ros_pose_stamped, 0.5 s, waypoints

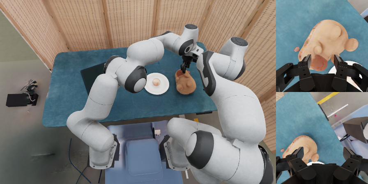R 300 -386 307, 0 0 -100, -90 43 0, 85. L 492 -317 198, -13 -17 -98, -81 59 0, 50. Camera -193 20 1086, 48 0 -88, 2 -100 1
right_pose: {position: {x: 0.2995, y: -0.3865, z: 0.3073}, orientation: {x: -0.535, y: 0.845, z: 0.002, w: 0.000}}
right_gripper: {position: 0.0850}
left_pose: {position: {x: 0.4919, y: -0.3172, z: 0.1980}, orientation: {x: 0.452, y: -0.886, z: 0.047, w: 0.095}}
left_gripper: {position: 0.0498}

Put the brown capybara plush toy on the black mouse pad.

right_pose: {position: {x: 0.2994, y: -0.3867, z: 0.3071}, orientation: {x: -0.534, y: 0.845, z: 0.001, w: 0.000}}
left_pose: {position: {x: 0.5000, y: -0.3271, z: 0.1886}, orientation: {x: 0.454, y: -0.884, z: 0.049, w: 0.095}}
left_gripper: {position: 0.0500}
